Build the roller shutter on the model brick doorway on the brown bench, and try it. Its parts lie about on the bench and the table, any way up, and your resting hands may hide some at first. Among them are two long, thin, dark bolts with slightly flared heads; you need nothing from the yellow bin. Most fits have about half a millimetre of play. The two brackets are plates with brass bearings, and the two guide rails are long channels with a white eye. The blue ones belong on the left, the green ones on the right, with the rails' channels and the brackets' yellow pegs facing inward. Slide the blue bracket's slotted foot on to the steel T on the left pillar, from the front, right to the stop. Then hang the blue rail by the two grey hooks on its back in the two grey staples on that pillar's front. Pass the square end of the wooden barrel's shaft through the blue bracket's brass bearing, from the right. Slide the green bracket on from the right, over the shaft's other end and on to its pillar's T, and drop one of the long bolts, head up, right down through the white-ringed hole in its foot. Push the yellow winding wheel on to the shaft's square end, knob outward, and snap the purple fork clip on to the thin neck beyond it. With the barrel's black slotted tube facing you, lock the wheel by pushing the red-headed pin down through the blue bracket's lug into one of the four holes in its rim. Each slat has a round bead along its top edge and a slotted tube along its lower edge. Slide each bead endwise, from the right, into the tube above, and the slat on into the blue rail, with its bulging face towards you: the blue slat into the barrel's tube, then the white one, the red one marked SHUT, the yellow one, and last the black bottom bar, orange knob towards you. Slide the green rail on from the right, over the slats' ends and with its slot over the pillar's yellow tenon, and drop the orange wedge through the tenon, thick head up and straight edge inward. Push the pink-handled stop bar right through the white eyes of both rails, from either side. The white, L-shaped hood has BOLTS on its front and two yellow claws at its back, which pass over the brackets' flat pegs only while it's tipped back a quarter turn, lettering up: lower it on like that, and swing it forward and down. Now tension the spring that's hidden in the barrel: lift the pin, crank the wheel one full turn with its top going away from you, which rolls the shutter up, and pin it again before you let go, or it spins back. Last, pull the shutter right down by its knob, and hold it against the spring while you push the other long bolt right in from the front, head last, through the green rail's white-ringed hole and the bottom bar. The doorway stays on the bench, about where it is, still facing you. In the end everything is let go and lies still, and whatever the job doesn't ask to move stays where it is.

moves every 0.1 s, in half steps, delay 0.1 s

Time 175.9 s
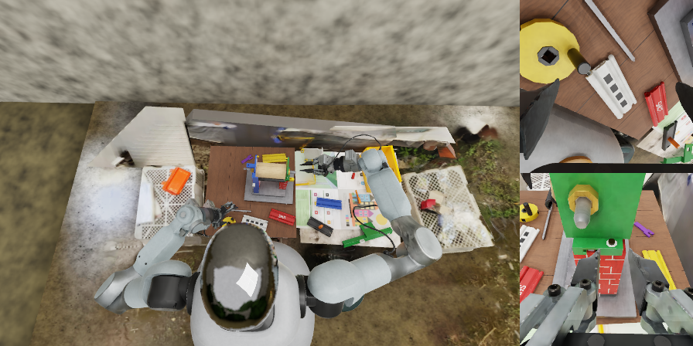C571 R545780347414550511511497599023e624720254 L465813300545588516564456563091e374753221

L492506484516542519500
L491506485516542519500e477476535
L489506485515540522500e478478537
L491506485515542522500
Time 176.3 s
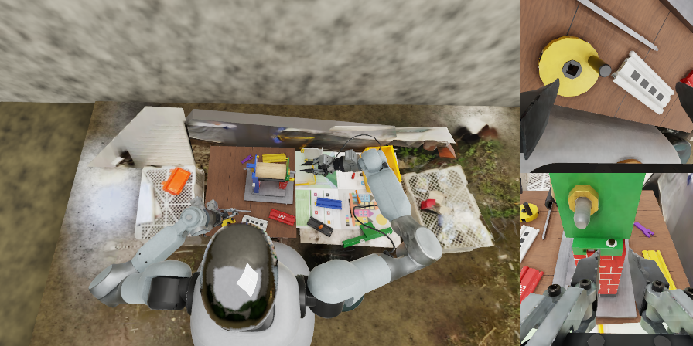C571 R545780347414550511511497599023e624720254 L463815297535592514585462535091e371749227

L492506484516542519500
L491506485516540519500
L492506484514540520500e480474538
L492506484514540520500e479470545
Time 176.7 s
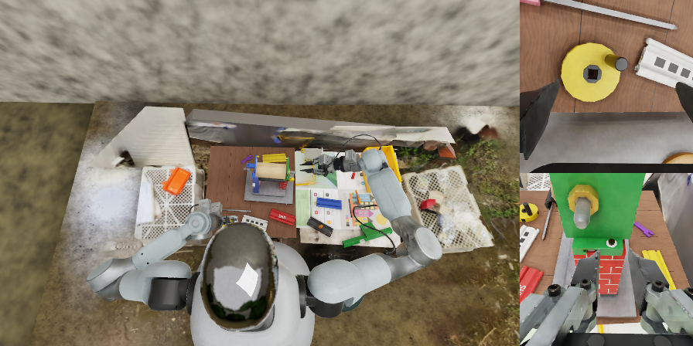C571 R545780347414550511511497599023e624720254 L461817295525596515596474504091e368747232

L489506485514542520500
L493506481514542520500
L492506484513536518500
L495504485511532515500e487476535
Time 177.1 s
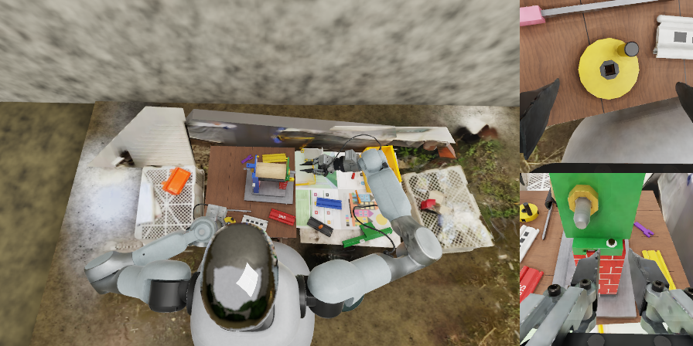C571 R545780347414550511511497599023e624720254 L458818293516597519596488477091e366743238

L496502491510524511500e486470540
L494502492506518508500
L501500493502510504500
hold
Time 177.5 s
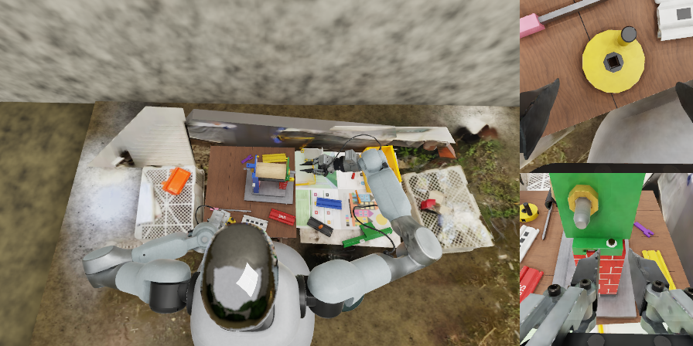C571 R545780347414550511511497599023e624720254 L457819291512597523591499458091e365740243

hold
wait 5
L503524507
L505544511
L501550511
